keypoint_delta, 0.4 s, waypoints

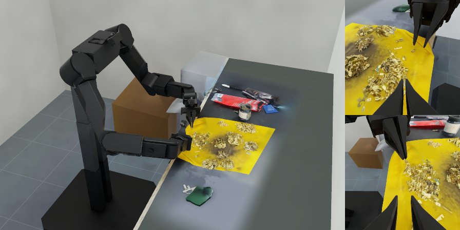R 66 1154 1481, 30 43 85, 94 2 -34, 20. L 99 1148 1582, 5 51 -86, -100 2 -4, 3. Camera 1213, 0 56 83, 100 0 0

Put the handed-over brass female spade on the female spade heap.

R498499496500502500508501495 L524517475448487502438488492
